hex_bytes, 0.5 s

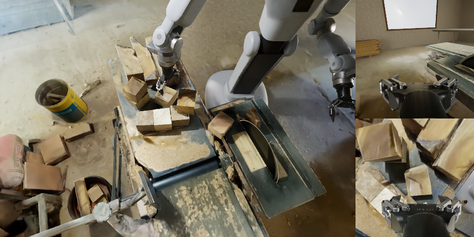R -44 787 563, 0 100 -3, 62 2 78, 102. L 774 804 381, -13 27 -95, -99 3 14, 102. Camera 918, 0 89 45, 100 0 0

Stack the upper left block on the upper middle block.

68683961984278CC24000800800800800800800000
